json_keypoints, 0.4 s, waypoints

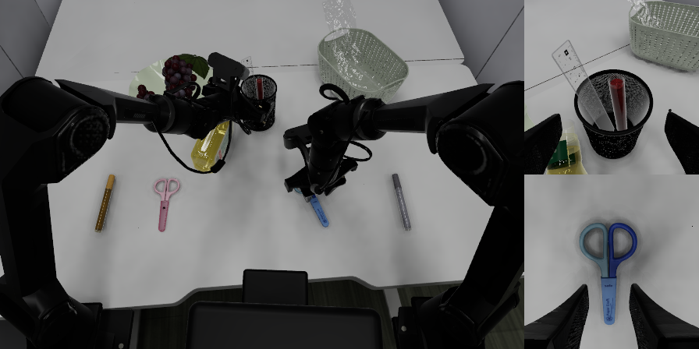R 260 -123 40, 1 0 -100, 35 -94 1, 38. L 462 16 111, 73 -46 -50, -53 -85 -1, 99. Camera -114 -1 697, 54 -1 -84, -1 -100 1
{"right": {"points": [259.1, -122.4, 159.9, 250.2, -95.5, 39.7, 270.3, -149.9, 40.0]}, "left": {"points": [374.0, 71.5, 171.0, 430.4, -33.8, 110.5, 493.8, 66.7, 111.3]}}

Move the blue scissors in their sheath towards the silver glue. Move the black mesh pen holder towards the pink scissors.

{"right": {"points": [257.5, -122.7, 130.6, 248.3, -95.9, 10.5, 268.5, -150.0, 10.7]}, "left": {"points": [405.4, 50.3, 153.1, 461.3, -55.1, 91.9, 525.1, 46.2, 92.8]}}
